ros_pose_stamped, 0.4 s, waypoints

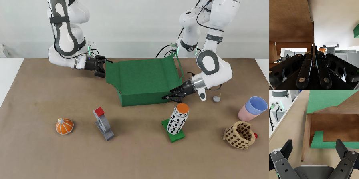R 324 -131 81, -8 92 -39, 100 9 0, 87. L 520 154 68, 8 -84 -54, 100 10 0, 4. Camera 1045 -31 878, -58 3 -81, 2 100 2
right_pose: {position: {x: 0.3239, y: -0.1310, z: 0.0813}, orientation: {x: -0.563, y: -0.617, z: -0.371, w: 0.406}}
right_gripper: {position: 0.0874}
left_pose: {position: {x: 0.5200, y: 0.1545, z: 0.0682}, orientation: {x: 0.591, y: 0.650, z: -0.321, w: 0.354}}
left_gripper: {position: 0.0041}

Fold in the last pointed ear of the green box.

right_pose: {position: {x: 0.3381, y: -0.1341, z: 0.0802}, orientation: {x: -0.562, y: -0.616, z: -0.372, w: 0.408}}
right_gripper: {position: 0.0870}
left_pose: {position: {x: 0.5129, y: 0.1602, z: 0.0525}, orientation: {x: 0.597, y: 0.655, z: -0.303, w: 0.351}}
left_gripper: {position: 0.0000}
